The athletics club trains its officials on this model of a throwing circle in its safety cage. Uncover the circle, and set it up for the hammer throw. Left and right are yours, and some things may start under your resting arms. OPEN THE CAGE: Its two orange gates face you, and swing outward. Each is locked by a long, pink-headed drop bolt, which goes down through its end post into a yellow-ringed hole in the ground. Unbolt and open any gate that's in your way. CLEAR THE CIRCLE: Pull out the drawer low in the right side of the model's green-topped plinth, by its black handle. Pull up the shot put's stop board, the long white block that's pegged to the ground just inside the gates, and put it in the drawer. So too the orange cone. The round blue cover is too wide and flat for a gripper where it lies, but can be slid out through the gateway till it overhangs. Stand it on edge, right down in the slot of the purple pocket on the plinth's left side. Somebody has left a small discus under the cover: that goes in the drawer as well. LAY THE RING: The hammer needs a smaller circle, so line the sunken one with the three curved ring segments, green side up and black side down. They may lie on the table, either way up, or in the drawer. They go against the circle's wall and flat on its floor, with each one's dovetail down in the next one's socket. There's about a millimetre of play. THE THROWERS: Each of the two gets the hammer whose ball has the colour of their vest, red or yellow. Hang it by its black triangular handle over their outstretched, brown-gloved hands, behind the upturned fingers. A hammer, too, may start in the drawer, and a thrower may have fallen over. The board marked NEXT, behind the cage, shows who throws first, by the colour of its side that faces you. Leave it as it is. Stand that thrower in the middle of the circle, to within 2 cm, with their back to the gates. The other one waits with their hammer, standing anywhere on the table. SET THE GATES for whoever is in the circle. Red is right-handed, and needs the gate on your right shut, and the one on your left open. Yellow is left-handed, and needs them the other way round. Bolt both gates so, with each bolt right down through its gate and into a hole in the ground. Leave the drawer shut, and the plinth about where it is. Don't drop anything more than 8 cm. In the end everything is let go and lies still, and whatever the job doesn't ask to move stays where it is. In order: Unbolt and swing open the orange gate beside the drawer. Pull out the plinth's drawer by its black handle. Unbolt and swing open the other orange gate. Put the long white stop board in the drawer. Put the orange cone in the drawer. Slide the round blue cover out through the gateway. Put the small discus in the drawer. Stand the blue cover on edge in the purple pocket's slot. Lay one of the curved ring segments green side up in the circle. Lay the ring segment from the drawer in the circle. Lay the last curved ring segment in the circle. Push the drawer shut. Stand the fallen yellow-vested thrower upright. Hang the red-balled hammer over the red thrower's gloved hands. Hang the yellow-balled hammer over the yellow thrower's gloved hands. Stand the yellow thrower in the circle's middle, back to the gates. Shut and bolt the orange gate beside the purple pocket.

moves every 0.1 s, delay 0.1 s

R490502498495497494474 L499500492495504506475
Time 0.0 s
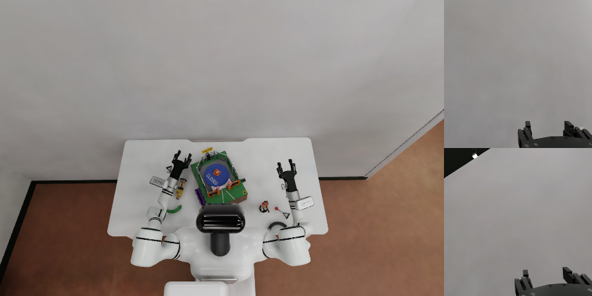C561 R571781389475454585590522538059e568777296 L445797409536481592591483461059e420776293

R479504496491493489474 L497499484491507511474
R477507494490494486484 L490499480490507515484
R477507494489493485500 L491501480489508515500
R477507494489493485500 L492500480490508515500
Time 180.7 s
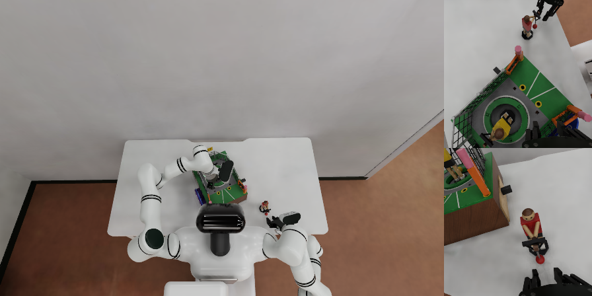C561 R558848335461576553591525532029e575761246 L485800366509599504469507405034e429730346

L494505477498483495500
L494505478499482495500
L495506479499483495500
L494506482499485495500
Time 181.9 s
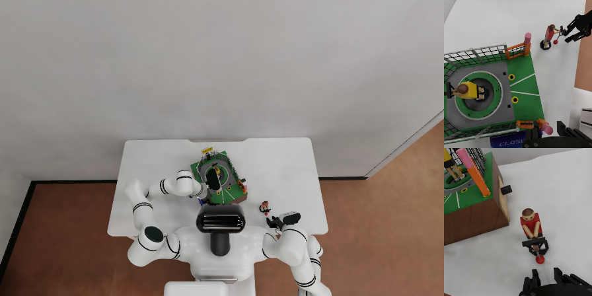C561 R558848335461576553591525532029e575761246 L481805348523597508528502404034e414745335

L497504495499492497500e491504493
L498502497499495499500e494500497
L498501500
hold
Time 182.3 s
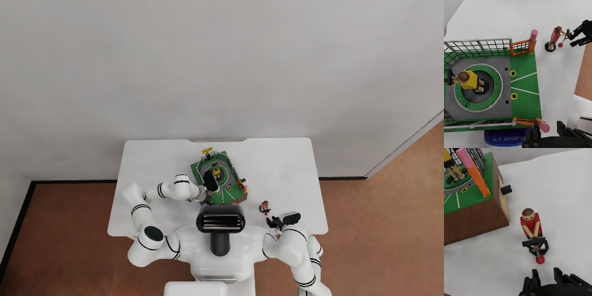C561 R558848335461576553591525532029e575761246 L480807346525596510539500408034e411748333

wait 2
L500506500
L499513500
L500517499
L500517500
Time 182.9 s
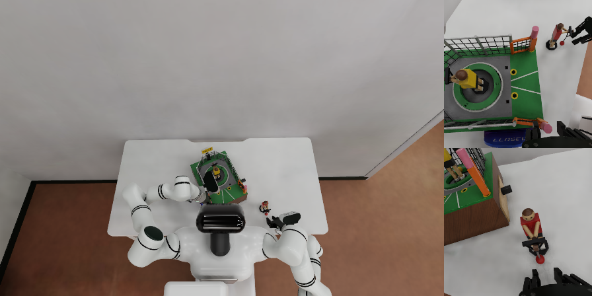C561 R558848335461576553591525532029e575761246 L480810346525596511538500408034e410749331

L500510500500500499474
L500503500500500499474
L500500500500500500485
L499500500500500500494
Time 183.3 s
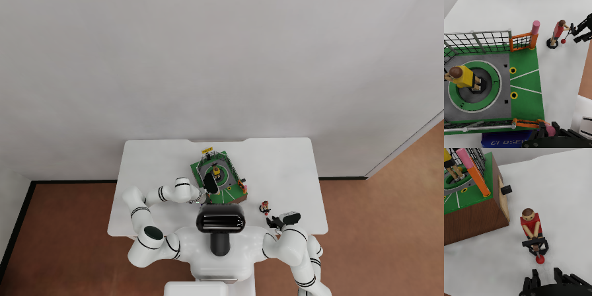C561 R558848335461576553591525532029e575761246 L480814346526596511538500408014e410751330

L499500500500500500494
L499500500500500500494
L500491500
L500482500
L509487505
L518496509
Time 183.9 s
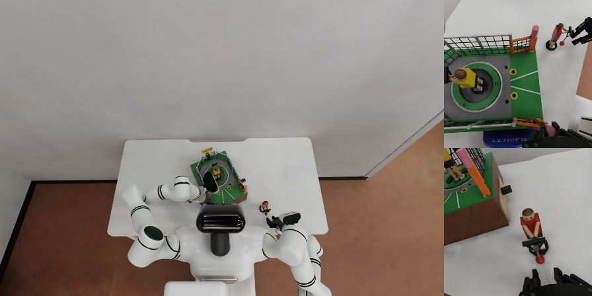C561 R558848335461576553591525532029e575761246 L480810346526596510539500408014e410749331

L521499514
L519499517
L515499521
L512499523
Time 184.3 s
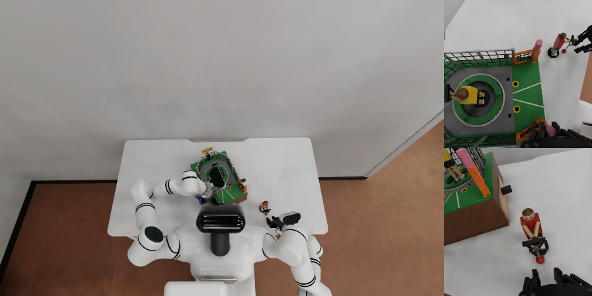C561 R558848335461576553591525532029e575761246 L488809352526596510538500407014e417747336

L506500524
L502500523e503489507
L500500514e501491505
L498499513
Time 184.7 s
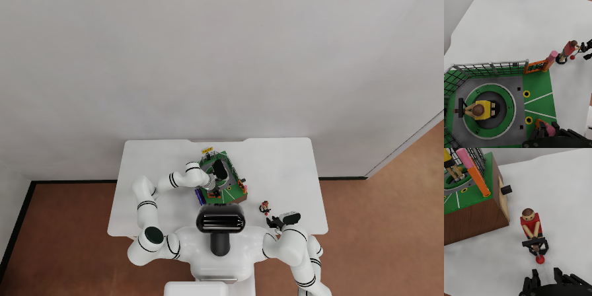C561 R558848335461576553591525532029e575761246 L490809360526596510538500407014e420745338

L497500512
L496499513
L497500508
L499500504
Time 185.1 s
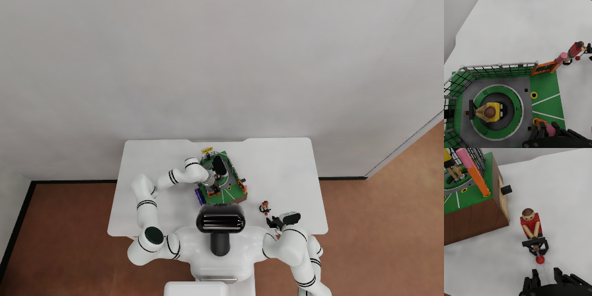C561 R558848335461576553591525532029e575761246 L489809365526596510538500407014e420743339

hold
L500503500
L500506500
L500506500
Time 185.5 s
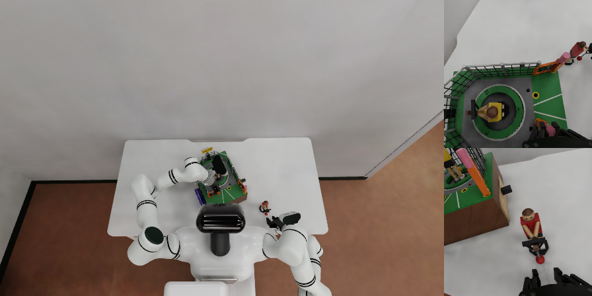C561 R558848335461576553591525532029e575761246 L489810366526596511538500408014e420743339

L500506500
L500508500
L500508499
L500504499500500500518
